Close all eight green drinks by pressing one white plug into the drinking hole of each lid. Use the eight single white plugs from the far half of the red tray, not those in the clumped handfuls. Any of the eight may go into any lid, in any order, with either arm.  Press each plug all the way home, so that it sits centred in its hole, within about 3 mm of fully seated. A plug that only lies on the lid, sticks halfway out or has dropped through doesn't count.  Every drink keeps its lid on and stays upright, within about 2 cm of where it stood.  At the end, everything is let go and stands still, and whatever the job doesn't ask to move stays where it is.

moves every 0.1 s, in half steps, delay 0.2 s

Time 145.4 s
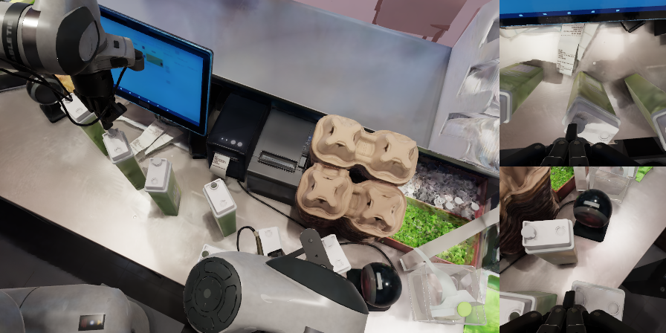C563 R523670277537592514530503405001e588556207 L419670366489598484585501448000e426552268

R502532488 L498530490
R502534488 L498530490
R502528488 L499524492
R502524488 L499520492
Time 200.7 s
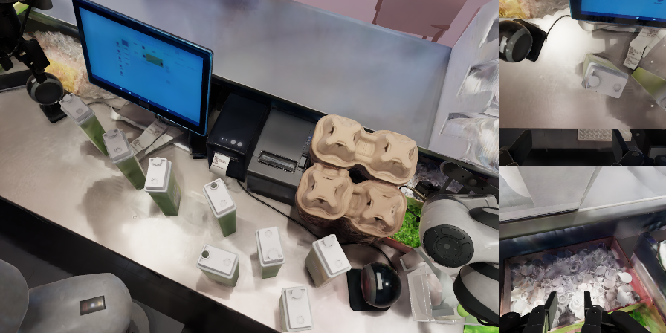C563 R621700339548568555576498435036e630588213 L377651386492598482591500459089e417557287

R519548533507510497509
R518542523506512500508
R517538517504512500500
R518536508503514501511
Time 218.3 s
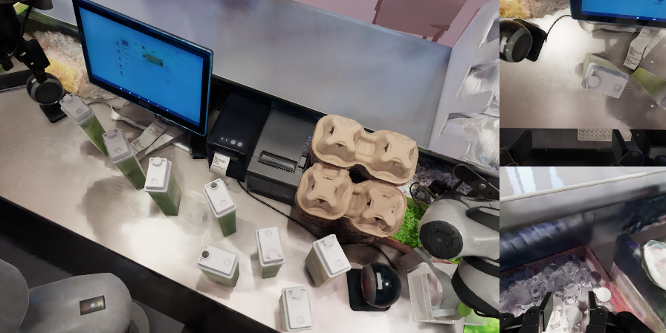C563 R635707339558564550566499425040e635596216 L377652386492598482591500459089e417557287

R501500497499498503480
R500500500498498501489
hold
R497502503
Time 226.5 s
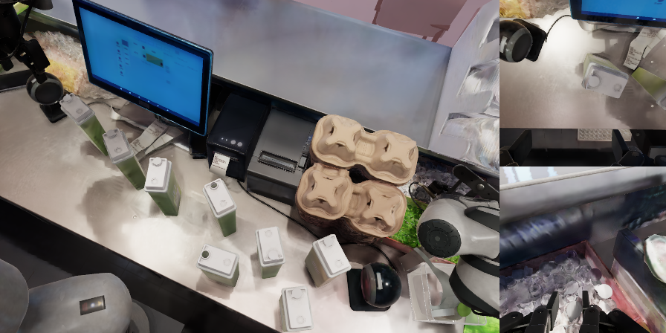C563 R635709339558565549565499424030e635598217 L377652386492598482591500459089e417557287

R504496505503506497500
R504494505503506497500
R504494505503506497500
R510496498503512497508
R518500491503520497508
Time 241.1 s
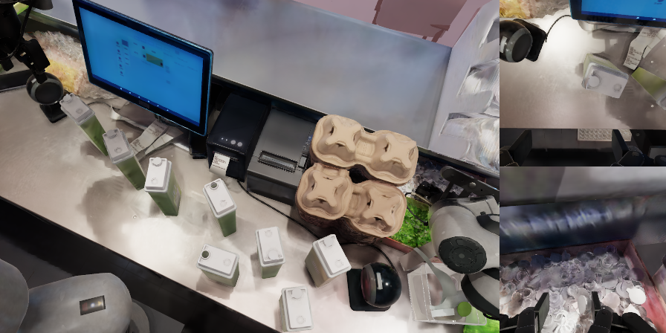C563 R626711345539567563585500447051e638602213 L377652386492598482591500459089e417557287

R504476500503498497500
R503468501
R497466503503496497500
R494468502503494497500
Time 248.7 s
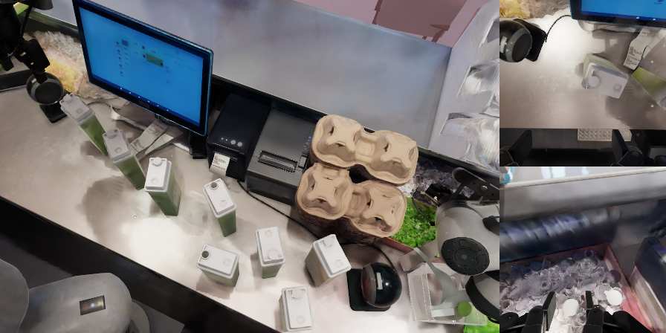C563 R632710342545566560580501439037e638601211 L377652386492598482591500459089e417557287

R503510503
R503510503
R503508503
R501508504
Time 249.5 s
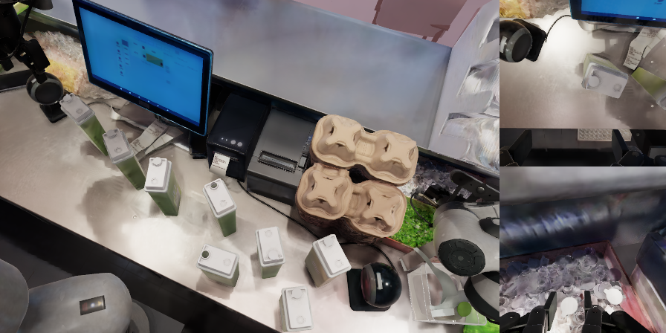C563 R632711342546565560580499440025e638602212 L377652386492598482591500459089e417557287

R501498497501502502483
R501500497501502502483
R500500496500500500483
R499498498
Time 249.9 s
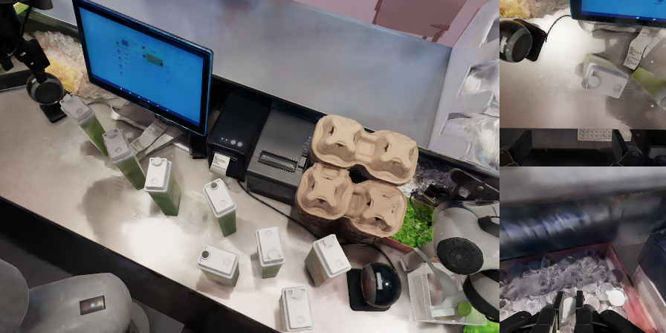C563 R632711343546565561580500439018e638602212 L377652386492598482591500459089e417557287

R499498498
hold
hold
hold
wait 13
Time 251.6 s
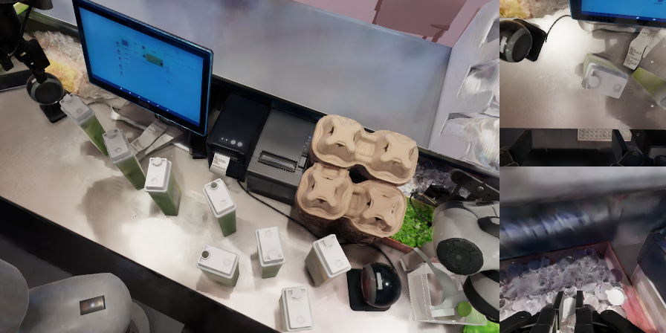C563 R632711342546565561580500440018e638602212 L377652386492598482591500459089e417557287

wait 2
R494496500
R488492503
R474484504501504502490
R464474506501506502490
R453464506501510502490
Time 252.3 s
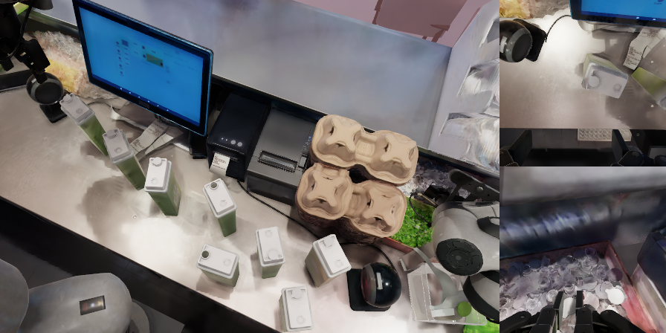C563 R631711342546565561580499440018e638601213 L377652386492598482591500459089e417557287

R448458503500514500490
R446454493497514499490
R447450484497512499490
R449442464496508500490
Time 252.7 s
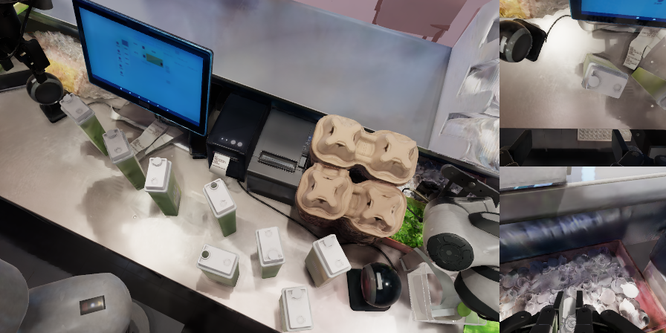C563 R622706344546566560579501438018e636598214 L377652386492598482591500459089e417557287

R454436447496504501490
R460432425494500502490
R469430409493496503490
R470428391491492504490
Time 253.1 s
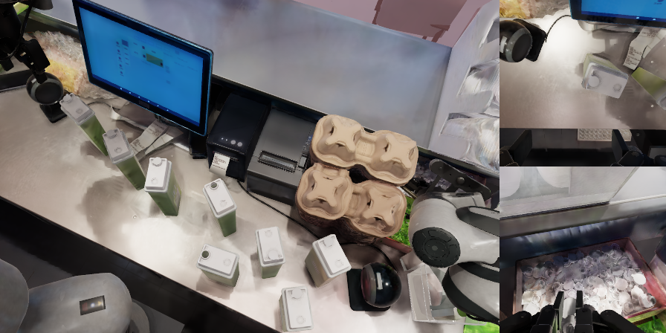C563 R613699340545567559579501439018e633592211 L377652386492598482591500459089e417557287

R467424382489490504490
R464416370487498505490
R459412363485508506490e440444347
R449406359485522506490e438456353
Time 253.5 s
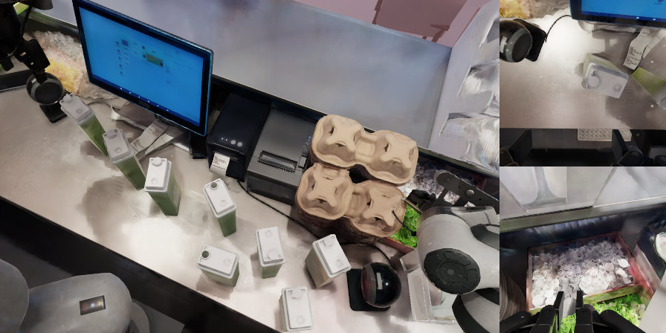C563 R608688325541571557581502441018e627582197 L377652386492598482591500459089e417557287

R440402358486532508490
R432402365489536504490
R424402377491534504490
R416412400497526503490
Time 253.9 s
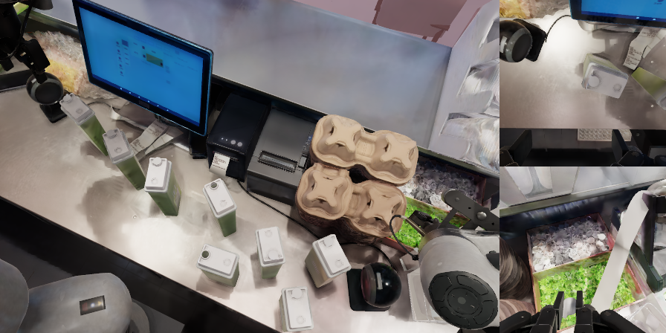C563 R597677305544578546572500431018e619575180 L377652386492598482591500459089e417557287

R412418418500518504490
R394432438502504506490
R374440453502494506490
R349450467502482506490
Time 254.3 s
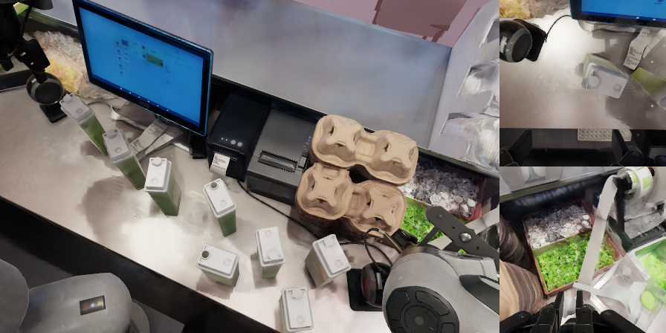C563 R582668292547580538566497425018e616574175 L377652386492598482591500459089e417557287

R336456476502474506490
R331462485500468504490
R330468494499464503490
R327470503499462503490
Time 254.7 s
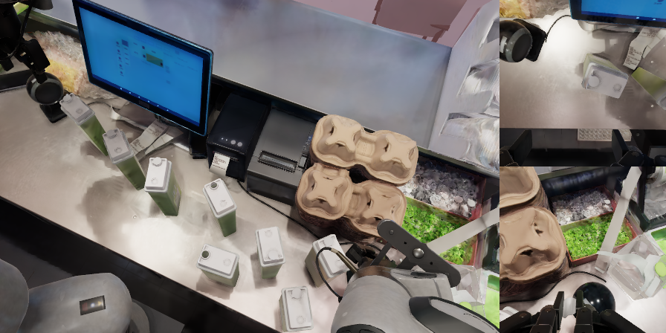C563 R556665287538581544576500436018e617572183 L377652386492598482591500459089e417557287

R321472514499460503490
R314474519499458503490
R312476524498456501490
R313478526498456501490
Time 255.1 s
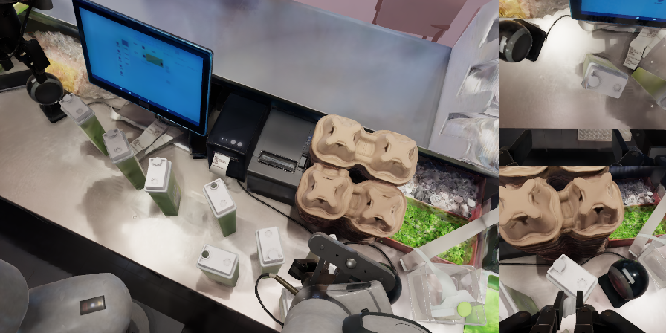C563 R530664285526583550589500454018e611567196 L377652386492598482591500459089e417557287

R315482527497456499490
R330484528496458500490
R342486530496460500490
R363486530497466499490
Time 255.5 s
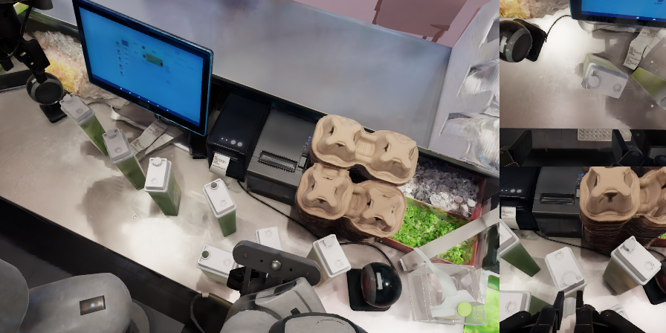C563 R504665285513583554597500476018e596559207 L377652386492598482591500459089e417557287

R381484530498470501490
R401484526498476501490
R415484525498480501490
R435486521499484503490
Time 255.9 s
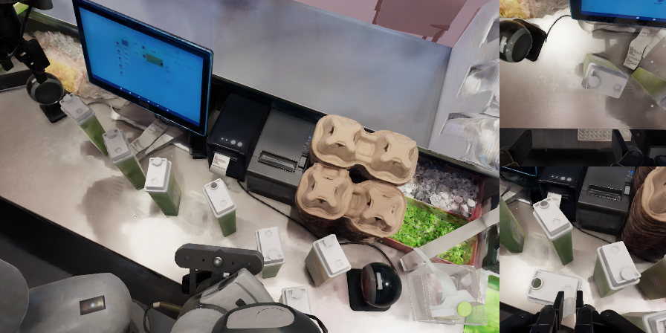C563 R486666286505584554600499492018e581555211 L377652386492598482591500459089e417557287

R448488520499488503490
R464492518499492503490
R476492516499496503490
R480490514
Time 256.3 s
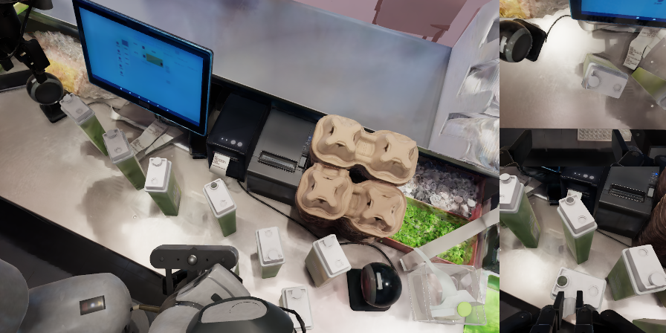C563 R480669287503584554600498498018e573554211 L377652386492598482591500459089e417557287

R482488514
R482482514498498507490
R484476513498498507490
R484474513498498507490
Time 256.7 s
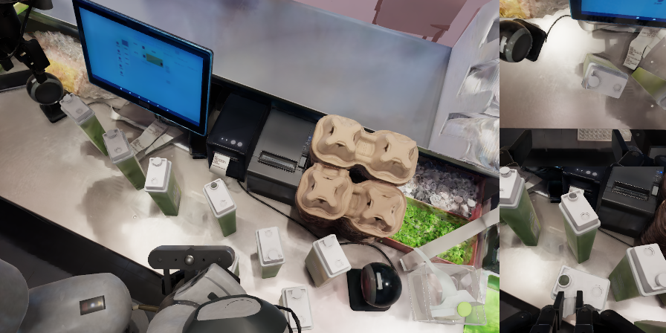C563 R480671288503584554600497499018e570553211 L377652386492598482591500459089e417557287

R483472511500498506490
R483472511500498506490
R483470511
R487474510
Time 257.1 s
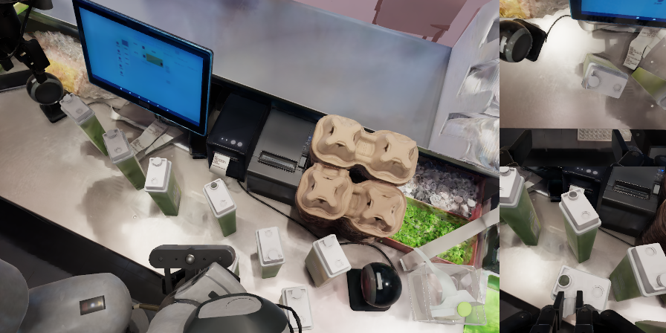C563 R479671288503584554600498499018e570553211 L377652386492598482591500459089e417557287

R491480506
R497488499
R500494496
R504498494
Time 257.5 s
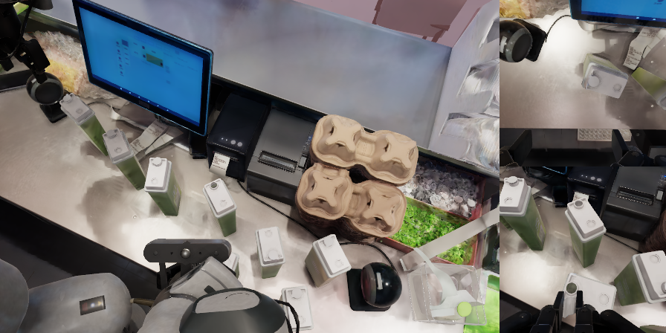C563 R477668290501584555600500499018e570553212 L377652386492598482591500459089e417557287

R504500494
R505504496
R507504495
R505506496
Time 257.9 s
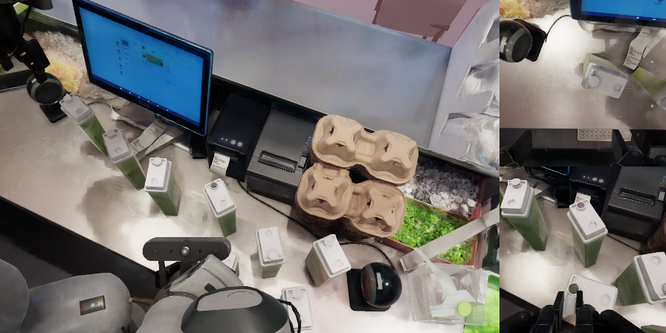C563 R477667290500584554600501500018e571553212 L377652386492598482591500459089e417557287

R505504496
R504502499
hold
hold
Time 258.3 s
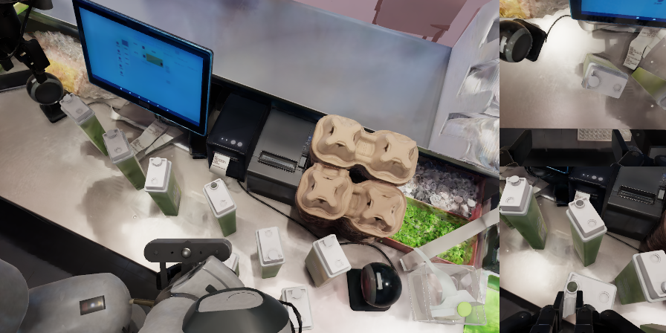C563 R477668289500584554600500500018e571553212 L377652386492598482591500459089e417557287

hold
R500502515
R500506528
R498508539
R491510549
R484508543
R482508535
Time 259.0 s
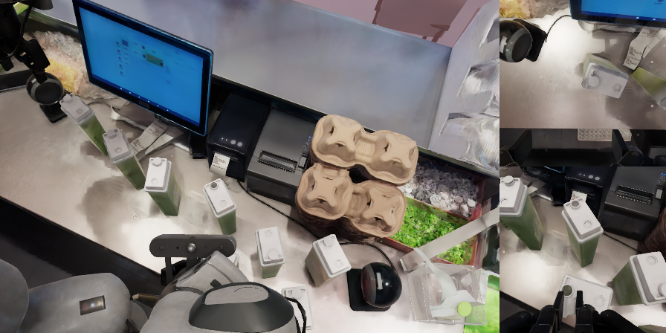C563 R479669292500585553600500499018e571553212 L377652386492598482591500459089e417557287

R482506524
R482504520
R483504517
R482502515
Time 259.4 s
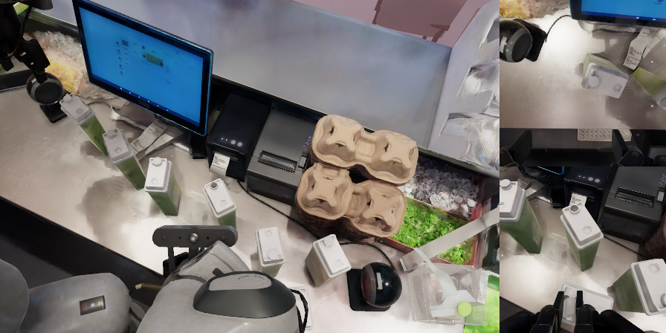C563 R479670294500585553600500499018e569553212 L377652386492598482591500459089e417557287

R486502514
R491502510
R496502506
hold
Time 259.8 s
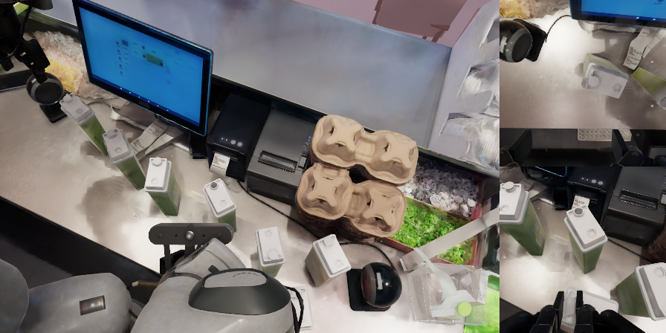C563 R477670296500584554600500500018e566553212 L377652386492598482591500459089e417557287

hold
hold
R503498497
R503498497
